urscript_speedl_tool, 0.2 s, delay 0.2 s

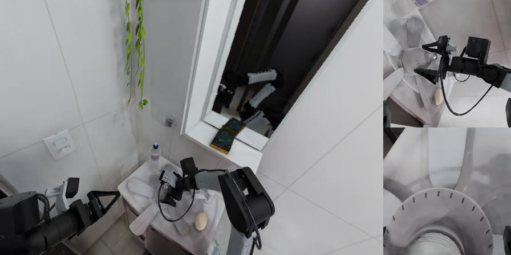R 10 702 371, -61 78 10, 18 2 98, 98. L -159 481 202, 54 41 74, 54 -84 6, 98. Camera 763, 12 61 78, 98 -19 0

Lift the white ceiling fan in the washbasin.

speedl(in_tool([-0.001, 0.002, -0.001, 0.00, 0.00, 0.00]), a=5) # right
rq_move(0) # right
speedl(in_tool([0.000, 0.000, 0.000, 0.00, 0.00, 0.00]), a=5) # left
rq_move(0) # left
